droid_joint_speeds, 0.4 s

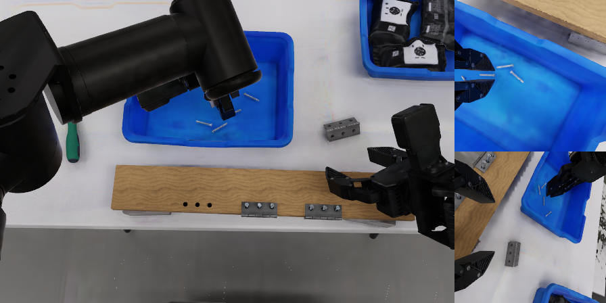R joints -15 -69 43 -129 -84 35 -27, 364 -154 109, 47 40 -79, 47 -87 -16, 80. L joints -79 11 -98 -65 -125 -69 23, 489 67 45, 2 -5 -100, 91 42 0, 14. Camera 152 5 854, 29 6 -95, 4 -100 -5

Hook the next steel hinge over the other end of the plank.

[-0.50, 0.64, -0.03, 0.67, -0.51, 0.79, -0.69, 0.24, 0.00, 0.00, 0.00, 0.00, 0.00, 0.00, 0.00, 0.86]
